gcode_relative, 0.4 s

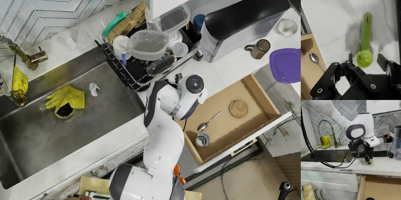R 577 -115 264, 18 9 -98, 89 41 20, 60. Camera 151 -42 1692, 25 4 -97, 15 -99 0

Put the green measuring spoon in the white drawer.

G91 G1 X0.1 Y0.5 Z-1.7 A0.1 B0.0 C0.5 S20.2
